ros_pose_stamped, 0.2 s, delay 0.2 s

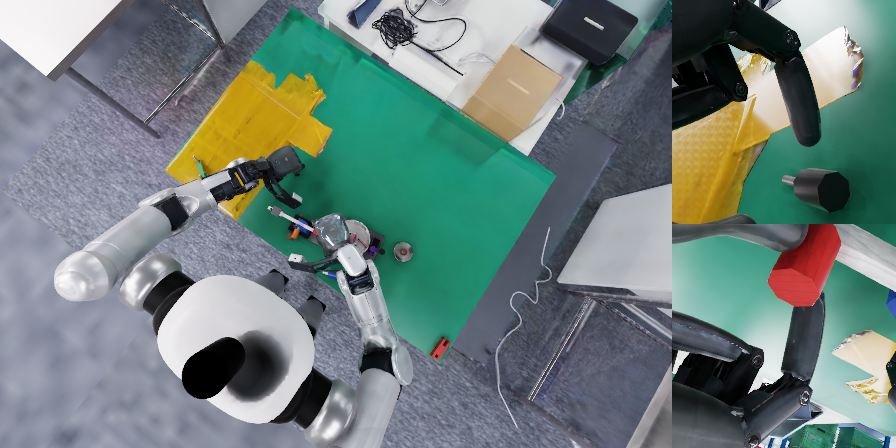R 343 35 154, 9 31 -95, 57 76 31, 18, tips 69 131 57, 54 126 141, 33 96 74, 11 104 76, -12 113 68. L 466 243 43, 16 5 -99, -79 61 -9, 40, tips 50 -124 96, 3 -139 150, -10 -96 73, -31 -98 75, -50 -97 68. Camera 291 -68 1117, 11 7 -99, 59 -80 1
right_pose: {position: {x: 0.3433, y: 0.0350, z: 0.1537}, orientation: {x: -0.305, y: -0.938, z: -0.165, w: 0.007}}
right_gripper: {position: 0.0181}
right_thumb: {thumb_x: 0.0693, thumb_y: 0.1313, thumb_z: 0.0569}
right_index: {index_x: 0.0539, index_y: 0.1261, index_z: 0.1411}
right_middle: {middle_x: 0.0328, middle_y: 0.0956, middle_z: 0.0738}
right_ring: {ring_x: 0.0108, ring_y: 0.1042, ring_z: 0.0761}
right_little: {little_x: -0.0115, little_y: 0.1134, little_z: 0.0675}
left_pose: {position: {x: 0.4661, y: 0.2429, z: 0.0430}, orientation: {x: -0.441, y: 0.894, z: -0.010, w: 0.083}}
left_gripper: {position: 0.0397}
left_thumb: {thumb_x: 0.0504, thumb_y: -0.1238, thumb_z: 0.0955}
left_index: {index_x: 0.0030, index_y: -0.1392, index_z: 0.1502}
left_middle: {middle_x: -0.0102, middle_y: -0.0960, middle_z: 0.0733}
left_ring: {ring_x: -0.0309, ring_y: -0.0975, ring_z: 0.0748}
left_little: {little_x: -0.0500, little_y: -0.0971, little_z: 0.0683}

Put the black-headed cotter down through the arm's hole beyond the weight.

right_gripper: {position: 0.0090}
right_thumb: {thumb_x: 0.0702, thumb_y: 0.1311, thumb_z: 0.0576}
right_index: {index_x: 0.0539, index_y: 0.1258, index_z: 0.1410}
left_pose: {position: {x: 0.4725, y: 0.2403, z: 0.0257}, orientation: {x: -0.441, y: 0.894, z: -0.011, w: 0.084}}
left_gripper: {position: 0.0427}
left_thumb: {thumb_x: 0.0501, thumb_y: -0.1241, thumb_z: 0.0949}
left_index: {index_x: 0.0031, index_y: -0.1385, index_z: 0.1499}
left_middle: {middle_x: -0.0102, middle_y: -0.0960, middle_z: 0.0734}
